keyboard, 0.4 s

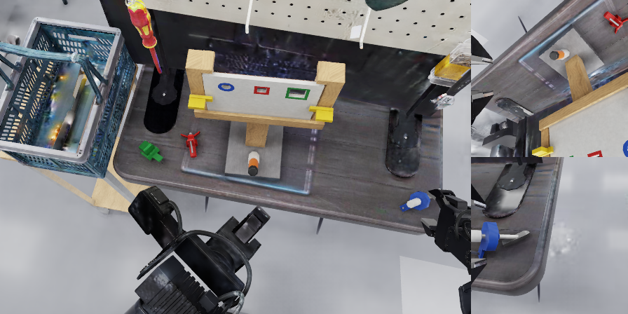R 401 782 164, 1 83 56, -9 55 -83, 53. L 28 603 105, 43 72 55, 57 -68 45, 29. Camera 857, 0 94 33, 100 0 0

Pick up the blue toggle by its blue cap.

R> d2 f2 k1 L> d2 r1 s1
